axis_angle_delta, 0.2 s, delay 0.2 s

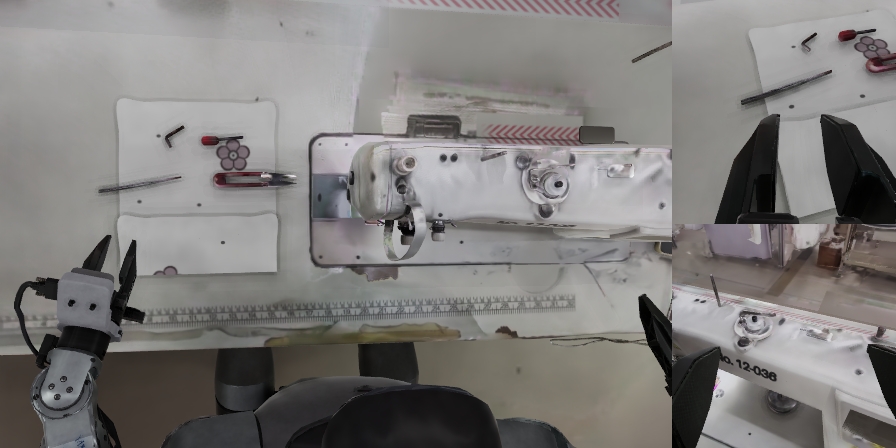R 170 -272 308, 87 40 -28, 41 -91 -3, 82. L 175 265 69, 86 -17 -47, -20 -98 -1, 23. Camera 207 118 752, 1 -15 -99, 5 -99 15

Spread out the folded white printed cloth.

right position: 0.0 0.0 0.0
left position: 0.6 0.0 1.8; rotation: -0.31 -0.17 -0.94 3.3; gripper: 2.4
